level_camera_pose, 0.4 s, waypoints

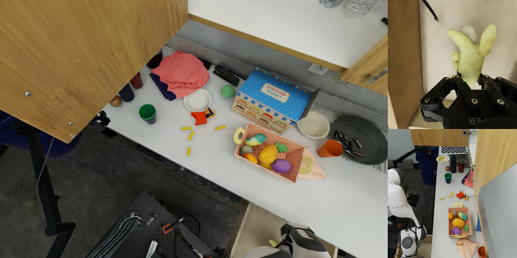R 414 950 -194, -1 100 -2, 36 2 93, 38. Camera 1053, 0 92 40, 100 0 0
R604738202499600498536502593038

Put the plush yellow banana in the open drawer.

R604746202500600500536500593026
